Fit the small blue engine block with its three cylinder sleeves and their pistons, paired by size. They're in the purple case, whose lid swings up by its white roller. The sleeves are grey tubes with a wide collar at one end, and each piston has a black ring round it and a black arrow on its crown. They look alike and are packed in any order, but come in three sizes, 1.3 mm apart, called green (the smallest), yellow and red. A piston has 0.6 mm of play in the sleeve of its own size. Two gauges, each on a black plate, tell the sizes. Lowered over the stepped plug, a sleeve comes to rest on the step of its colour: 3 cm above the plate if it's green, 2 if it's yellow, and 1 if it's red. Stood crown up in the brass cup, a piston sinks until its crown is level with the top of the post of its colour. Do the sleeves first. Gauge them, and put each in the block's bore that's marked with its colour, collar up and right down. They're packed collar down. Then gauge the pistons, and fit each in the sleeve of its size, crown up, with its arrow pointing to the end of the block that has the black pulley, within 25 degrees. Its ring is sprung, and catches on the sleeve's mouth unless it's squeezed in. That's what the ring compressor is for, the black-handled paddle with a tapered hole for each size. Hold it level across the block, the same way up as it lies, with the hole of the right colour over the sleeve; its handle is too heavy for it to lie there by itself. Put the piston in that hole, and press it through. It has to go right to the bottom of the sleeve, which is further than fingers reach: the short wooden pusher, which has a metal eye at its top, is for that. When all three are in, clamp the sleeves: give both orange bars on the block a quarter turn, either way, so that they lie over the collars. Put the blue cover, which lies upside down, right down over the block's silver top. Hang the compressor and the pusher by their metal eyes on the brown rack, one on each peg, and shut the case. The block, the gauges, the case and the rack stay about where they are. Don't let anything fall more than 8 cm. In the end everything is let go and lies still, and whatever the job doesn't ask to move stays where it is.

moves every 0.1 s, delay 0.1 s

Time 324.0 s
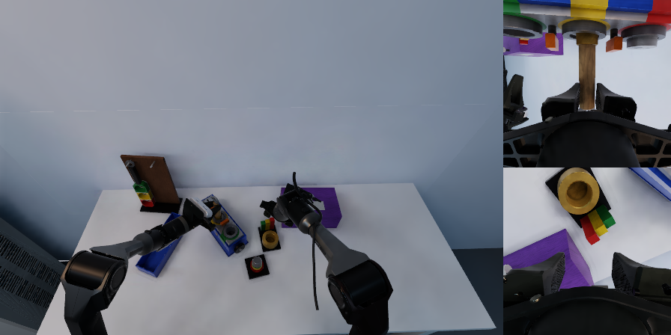C549 R529696362497592538409482537049 L473696369567528569428501569020

L496534495496499504490
L496534494495499505490
L495535494495499505490
L493536493494499506490
L492537492493499506490
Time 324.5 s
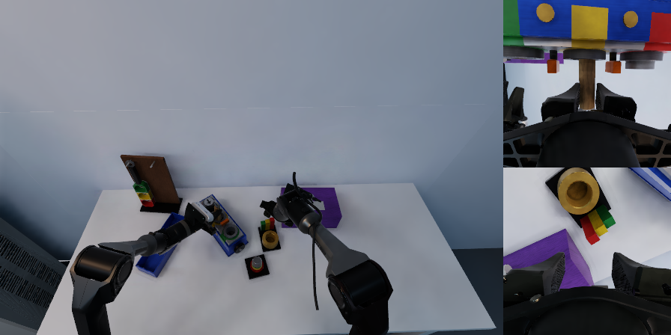C549 R529696362497592538409482537049 L473702369567529569428501569020

L494529493494499505490
L496524494495499504490
L498518495496500503490
L500512496498500502490
L499513496497500502490
